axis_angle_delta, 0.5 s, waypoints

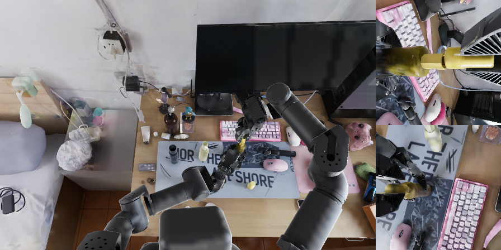R 497 -235 237, 0 1 -100, 25 -97 -1, 22. L 498 -242 107, 74 -55 -39, -59 -81 0, 41. Camera 38 7 1233, 46 0 -89, 1 -100 0

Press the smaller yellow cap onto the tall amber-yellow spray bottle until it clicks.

right position: 0.1 -0.1 -1.9; rotation: -0.72 -0.33 0.61 0.5; gripper: 0.8
left position: 0.2 0.1 -0.1; rotation: 0.40 -0.64 0.66 0.2; gripper: 2.8
